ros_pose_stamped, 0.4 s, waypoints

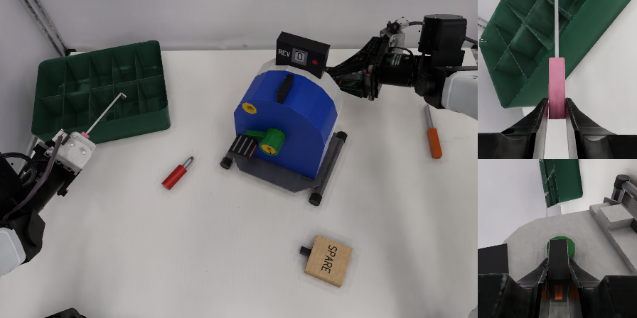R 487 -123 174, 39 89 -26, -10 -24 -97, 16. L 346 385 118, 93 -15 -34, -34 -72 -61, 16. Camera -3 6 703, 50 7 -86, 4 -100 -5
right_pose: {position: {x: 0.4867, y: -0.1233, z: 0.1740}, orientation: {x: -0.777, y: 0.162, z: -0.124, w: 0.596}}
right_gripper: {position: 0.0159}
left_pose: {position: {x: 0.3458, y: 0.3855, z: 0.1184}, orientation: {x: -0.743, y: 0.343, z: -0.554, w: 0.155}}
left_gripper: {position: 0.0158}

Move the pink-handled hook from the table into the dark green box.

right_pose: {position: {x: 0.4867, y: -0.1233, z: 0.1740}, orientation: {x: -0.777, y: 0.162, z: -0.124, w: 0.595}}
right_gripper: {position: 0.0037}
left_pose: {position: {x: 0.4020, y: 0.4067, z: 0.1673}, orientation: {x: -0.703, y: 0.340, z: -0.495, w: 0.380}}
left_gripper: {position: 0.0000}
